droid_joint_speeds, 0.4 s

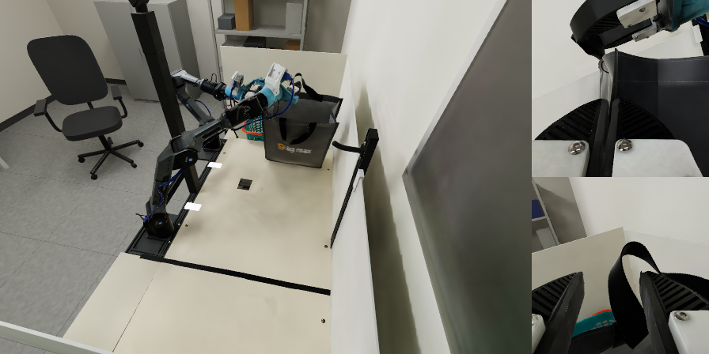R joints 36 115 -128 64 35 -48, 412 170 453, 39 92 -1, 90 -38 -21, 47. L joints -15 47 -34 11 -17 12, 316 192 376, 94 -31 15, -23 -89 -38, 1. Camera 500 -743 839, -14 70 -70, 98 20 0

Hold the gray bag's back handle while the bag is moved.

[0.00, 0.01, 0.00, -0.01, -0.01, -0.01, 1.00, 0.00, 0.00, 0.00, 0.00, 0.00, 0.00, 1.00]
